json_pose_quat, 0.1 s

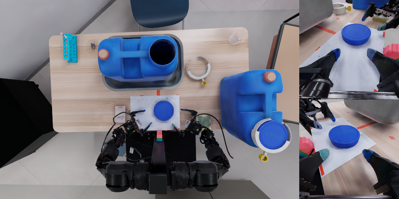R 168 -106 28, 50 79 -35, 85 -53 1, 93. L 172 67 29, 43 -84 -34, -89 -46 1, 74. Camera 304 0 1214, -2 5 -100, -3 -100 -4
{"right": {"position": [0.168, -0.106, 0.028], "rotation": [0.274, -0.717, -0.403, -0.499], "gripper": 0.093}, "left": {"position": [0.172, 0.067, 0.029], "rotation": [0.301, 0.701, -0.424, 0.489], "gripper": 0.074}}

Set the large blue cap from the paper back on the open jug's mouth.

{"right": {"rotation": [0.273, -0.717, -0.403, -0.499], "gripper": 0.092}}
